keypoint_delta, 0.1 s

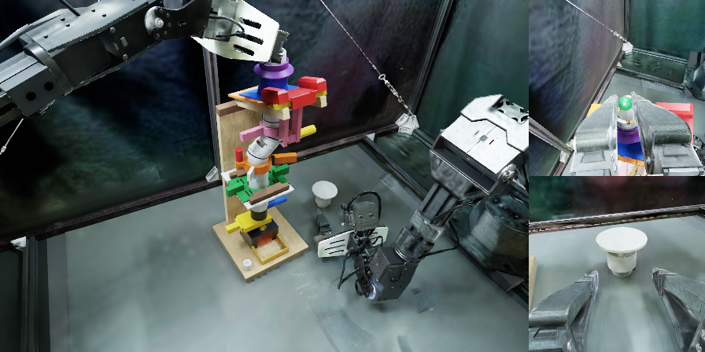R 157 604 551, -26 8 96, 97 0 26, 53. L 13 207 513, 60 37 70, 76 0 -65, 12. Camera 633, 1 67 74, 100 -1 0

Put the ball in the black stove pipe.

R500500500496500499505500501 L497499497497498502504498496
